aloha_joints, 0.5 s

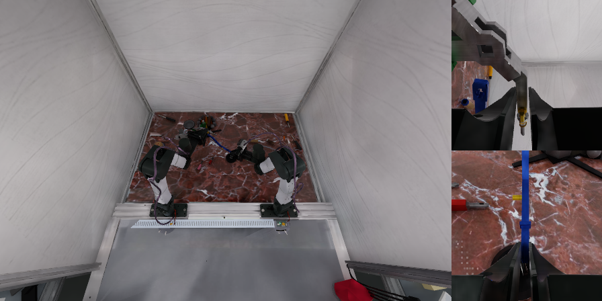R joints 24 108 30 65 -35 -9, 345 -49 67, 50 85 -17, 86 -50 4, 8. L joints -20 106 35 72 2 -92, 433 114 173, 94 -35 3, -1 4 100, 10. Camera -178 4 964, 51 -1 -86, 0 -100 1
[-0.347, 1.852, 0.615, 1.263, 0.026, -1.612, 0.12, 0.415, 1.890, 0.532, 1.143, -0.604, -0.162, 0.09]

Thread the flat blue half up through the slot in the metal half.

[-0.347, 1.852, 0.615, 1.263, 0.025, -1.612, 0.00, 0.430, 1.924, 0.603, 1.121, -0.602, -0.137, 0.00]
